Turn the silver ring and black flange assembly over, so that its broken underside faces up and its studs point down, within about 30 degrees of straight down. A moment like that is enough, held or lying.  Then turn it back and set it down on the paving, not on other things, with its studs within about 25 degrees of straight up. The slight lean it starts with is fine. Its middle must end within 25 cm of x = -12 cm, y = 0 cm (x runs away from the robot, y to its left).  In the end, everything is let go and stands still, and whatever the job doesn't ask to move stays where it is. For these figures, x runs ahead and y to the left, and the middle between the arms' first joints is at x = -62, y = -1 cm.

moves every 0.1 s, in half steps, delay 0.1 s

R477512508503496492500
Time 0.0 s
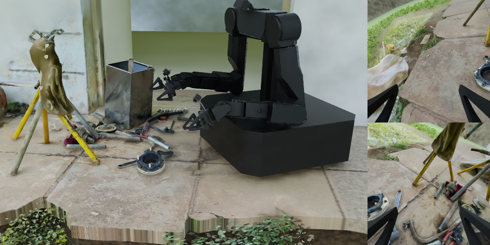C520 R462642748412534467457472586099e566640808 L502647640413538468479530593099e621639661

R456526518504494482500 L496496501
R435536516509492477500 L496496501
R429544511512494475500 L496498501
R448544501509494477500
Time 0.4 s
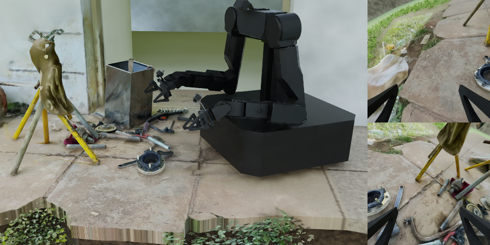C520 R455647748419546463449476582099e558638810 L502647640413538468479530593099e621639661

R466546480507494479500
R481554463509494477500
R484560443506490477500
R491554436504492479500
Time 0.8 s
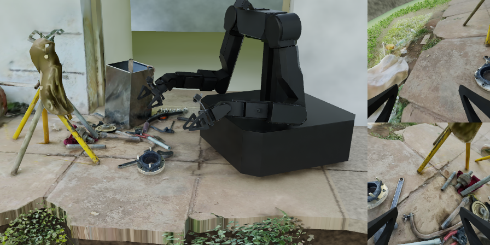C520 R448655746428559463442478579099e547637807 L502647640413538468479530593099e621639661

R502554431504494482500
R508552425503492483500
R506536449503494489500
R505532453504496490500
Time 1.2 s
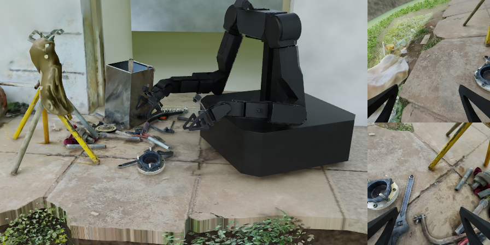C520 R448664733437567461436484576099e541637799 L502647640413538468479530593099e621639661

R510536445504496490500
R518544424504494487500
R515530444503496492500
R513530451503498492500
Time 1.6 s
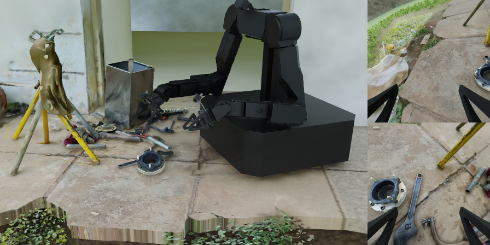C520 R449670723442571461434487574099e538637792 L502647640413538468479530593099e621639661

R512534446503498492500
R518540429503496489500
R518528441501494493500
R516530448501496493500
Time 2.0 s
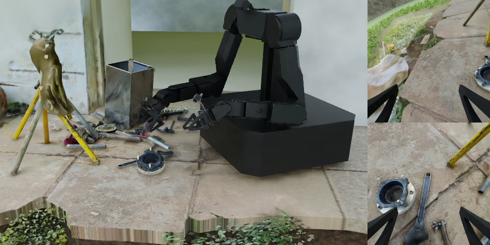C520 R452676714446575461432489573099e537637784 L502647640413538468479530593099e621639661

R518536446504496493500
R520542435506496492500
R520526441501496493500
R520530446501496493500
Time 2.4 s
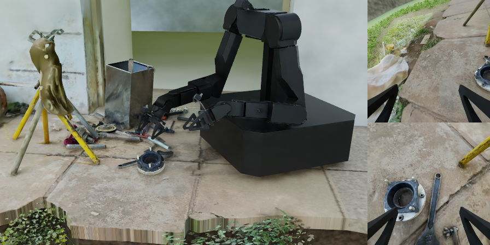C520 R455682704450577461431491571099e535636777 L502647640413538468479530593099e621639661

R516534451
R519538451503498494500e476486467
R526534447501496493500e478486469
R513520468504494496500
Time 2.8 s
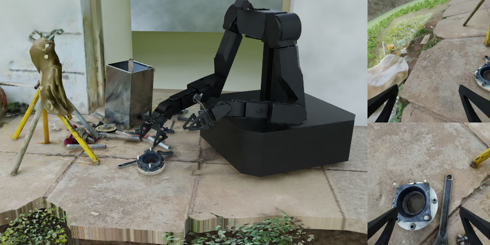C520 R457688696452579461430492571099e533635771 L502647640413538468479530593099e621639661

R507520479
R506518480
R512522477
R512518477
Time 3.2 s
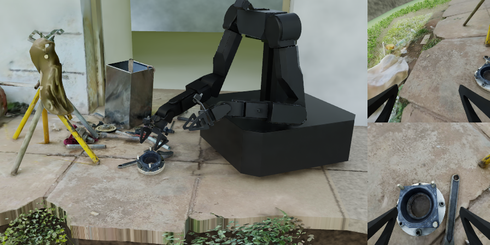C520 R458691693453580461430493571099e530633768 L502647640413538468479530593099e621639661

R507516482
R506512483e480488491
R506512483503496497500e479486493
R506512486504494499500
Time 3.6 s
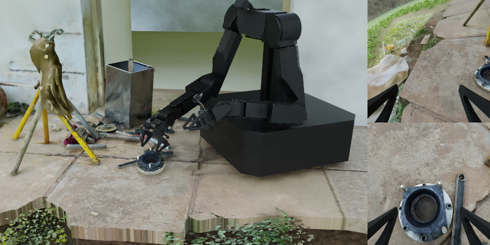C520 R460694689454580461429494571099e529632766 L502647640413538468479530593099e621639661

R500510494
R501508499
hold
R499498496
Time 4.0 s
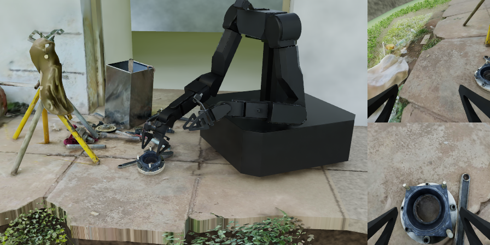C520 R460696689455581461429494570099e528631765 L502647640413538468479530593099e621639661

R499498496
R499498496
R499498496
R501498496
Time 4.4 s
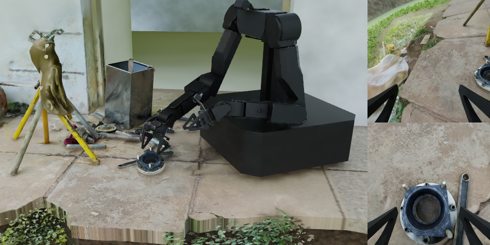C520 R460696689455581462429494570099e527631765 L502647640413538468479530593099e621639661

hold
hold
hold
R501506496
R503510494
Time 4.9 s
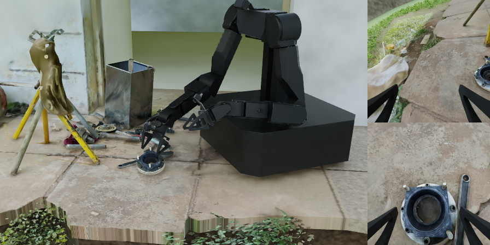C520 R460696689455581461429493570099e527631764 L502647640413538468479530593099e621639661

R503516494
R501512496
R499514501
R497514503
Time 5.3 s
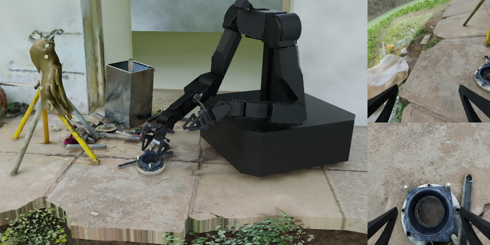C520 R460698687455581461429494570099e527630763 L502647640413538468479530593099e621639661

R497518503e480488497
R497518503e477486497
R497514506
R500514506
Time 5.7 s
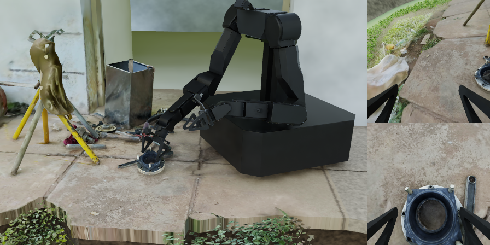C520 R460700686455580461428493569099e524628761 L502647640413538468479530593099e621639661

R506516503
R506518500
R506512497
R504512496508496506500
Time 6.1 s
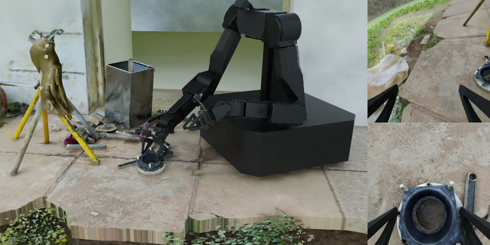C520 R460703687455581462429493570099e524628760 L502647640413538468479530593099e621639661

R501512499514494514500
R506512500513494510500
R506512503507496504500
R500514508506496506500
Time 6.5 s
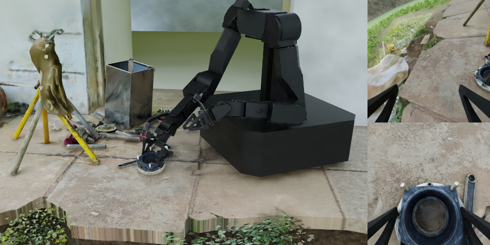C520 R460704687450580466428484567099e523627758 L502647640413538468479530593099e621639661

R498516510507496504500e485488493
R500512506e486488494
R496504504
R500504506
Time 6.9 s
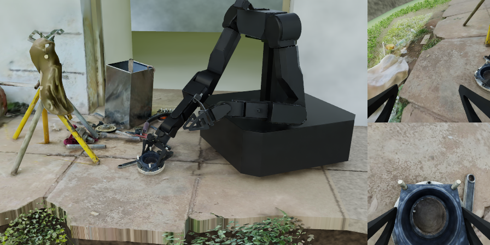C520 R460706688449579467427480566099e522625757 L502647640413538468479530593099e621639661

R501504504
R500502503
R500502503
R499502504
R500502503
hold
R500500500500500500460
R499500501500502500460
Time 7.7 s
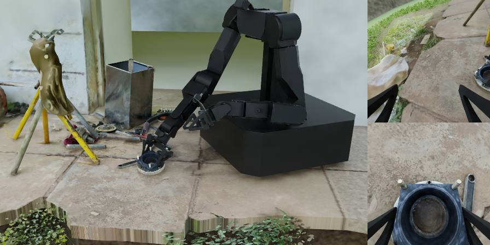C520 R460706688449579467427480565097e521625756 L502647640413538468479530593099e621639661

R501502501500500500460
R501502501500500500460
R501502501500500500460
R496488496
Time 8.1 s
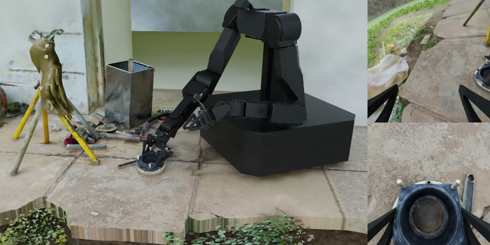C520 R460706688449579467427480565094e522625757 L502647640413538468479530593099e621639661

R492478491
R493454490504496510490
R493430484505490520490
R489396480507484533490
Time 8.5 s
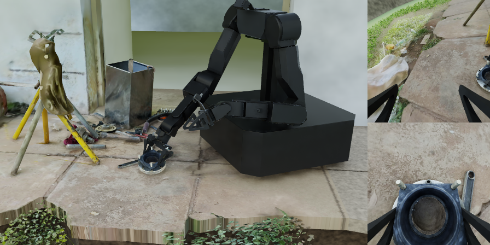C520 R462706690450582472426476563094e523627759 L502647640413538468479530593099e621639661

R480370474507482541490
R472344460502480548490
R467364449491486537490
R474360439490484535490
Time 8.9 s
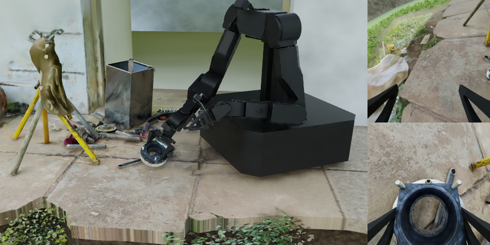C520 R464697697439577480426454550094e526631770 L502647640413538468479530593099e621639661

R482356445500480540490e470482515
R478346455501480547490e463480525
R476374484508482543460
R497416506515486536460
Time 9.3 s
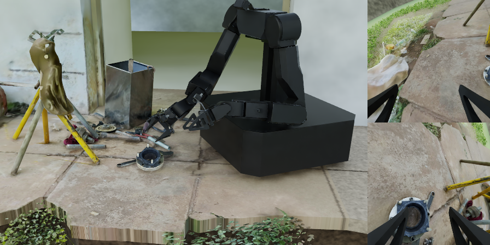C520 R461672687424559473435435540055e522629772 L502647640413538468479530593099e621639661

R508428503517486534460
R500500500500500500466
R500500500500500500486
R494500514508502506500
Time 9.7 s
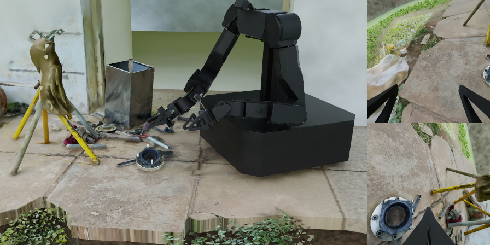C520 R461666689418551474443424531000e519627776 L502647640413538468479530593099e621639661

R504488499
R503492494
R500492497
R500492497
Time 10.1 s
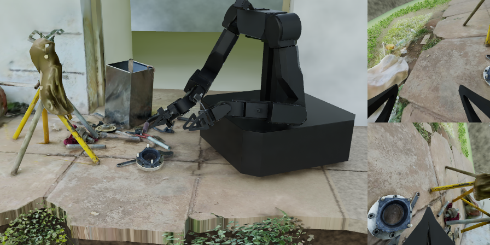C520 R461666690417551475444423530000e519627776 L502647640413538468479530593099e621639661

R500496500493500493540
R500500503487502484540
R496506510482504476540
R490508515478504471540
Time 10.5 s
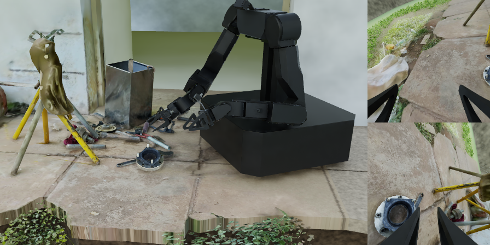C520 R462666689422555472438429533034e519627777 L502647640413538468479530593099e621639661

R491516520476504470540
R496522524478506469540
R497532525479506467529
R496534524478504469516
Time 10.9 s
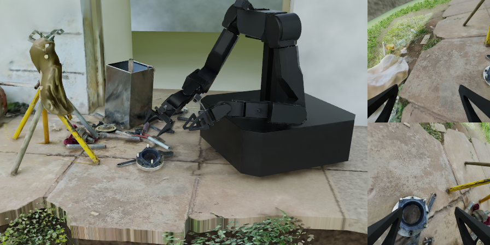C520 R462669690435566463425451543089e519627781 L502647640413538468479530593099e621639661

R491544528481506469506
R490558535482508467500
R493574538485506470500
R491576540489506474500
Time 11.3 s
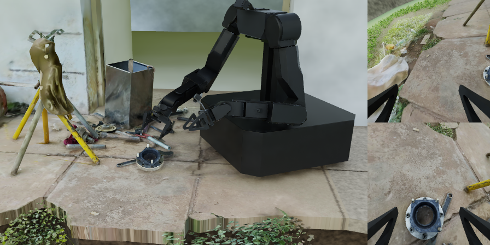C520 R462675691450571450417476549098e520628784 L502647640413538468479530593099e621639661

R493572538492508477500
R493552530496506484500
R494542523499506490500
R493536515500504494500
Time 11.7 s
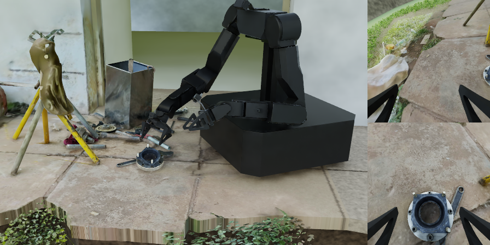C520 R461686695458573447415488551098e520628785 L502647640413538468479530593099e621639661

R496534513500504494500
R496528510499504496500
R494520506
R496516501499502496500
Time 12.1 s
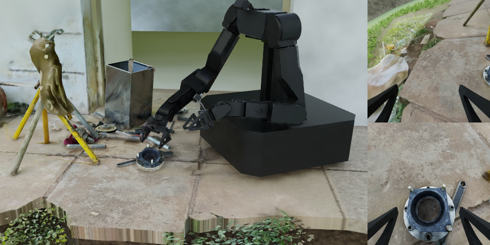C520 R460692699459574448415490552098e520628785 L502647640413538468479530593099e621639661

R496514499
R494514497496502496500
R496512499
R496508501
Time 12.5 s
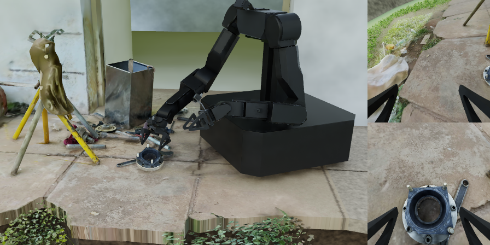C520 R460694699460574447415492552098e520628784 L502647640413538468479530593099e621639661

R496502499
R496498496
R496498496
R499498496
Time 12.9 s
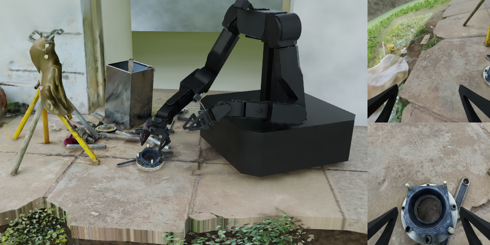C520 R460695699460575447415492553098e519628783 L502647640413538468479530593099e621639661

hold
hold
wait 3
R499504496
R497508491
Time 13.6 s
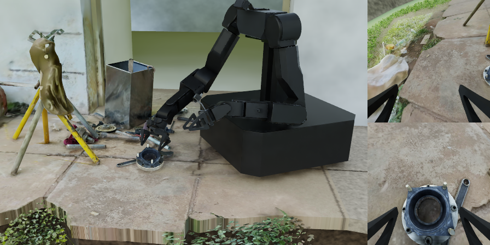C520 R460695699460575447416493553098e519628782 L502647640413538468479530593099e621639661

R497512489
R499512490500500497500
R500516497
R497518503
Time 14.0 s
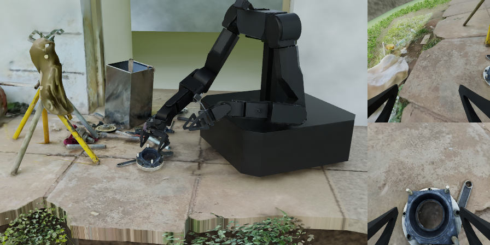C520 R459696696461574446416494554098e519627780 L502647640413538468479530593099e621639661

R497520506
R497520503
R501514501
R506512500
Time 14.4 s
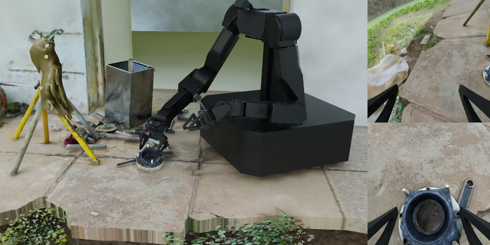C520 R458699697461574446416495554098e518626778 L502647640413538468479530593099e621639661

R509512497
R511516494
R511514494
R508516500508496511500
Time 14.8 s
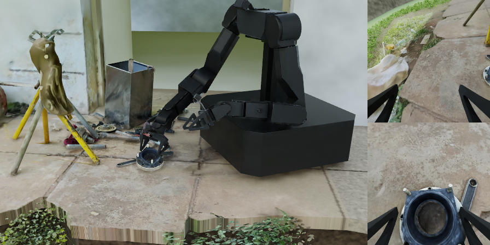C520 R459701696461574445416496555098e518626776 L502647640413538468479530593099e621639661

R504518504514494520500
R513518499511494511500
R514518500507494504500
R508520506507494504500
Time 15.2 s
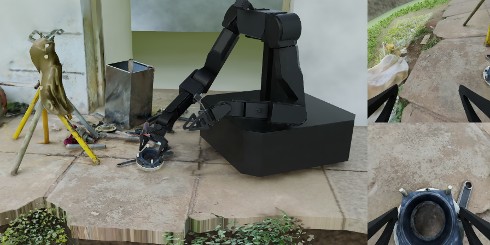C520 R458702696455573448416486553098e518626774 L502647640413538468479530593099e621639661

R504524513508496506500
R504520510507496504500
R506510503
R503504500
